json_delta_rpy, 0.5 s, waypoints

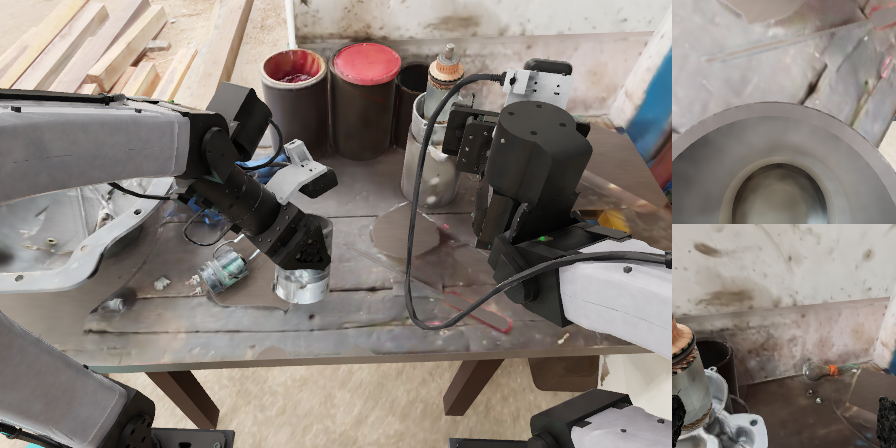R 349 -195 239, 97 -25 -6, -25 -97 1, 94. L 250 50 86, 4 -56 -83, -73 -58 35, 73. Camera -90 -7 567, 62 3 -78, 4 -100 -1

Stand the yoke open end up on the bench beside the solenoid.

{"right": {"position": {"x": 0.0, "y": 0.0, "z": -6.0}, "rotation": {"roll": -0.4, "pitch": 1.3, "yaw": -0.2}}, "left": {"position": {"x": 12.1, "y": -3.6, "z": -2.0}, "rotation": {"roll": 3.1, "pitch": -22.6, "yaw": -12.6}, "grip": 0.34}}
